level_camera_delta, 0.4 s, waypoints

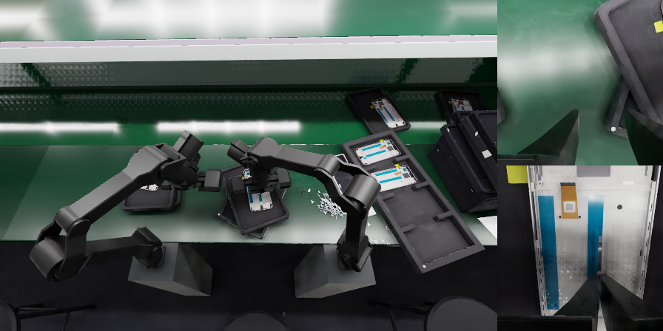R 18 785 357, -1 100 1, 99 1 17, 0. L -166 705 344, 24 95 22, 97 -21 -15, 31. Camera 838, -2 86 51, 100 3 0

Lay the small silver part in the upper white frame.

R500502500500500500515 L499500501500499500499
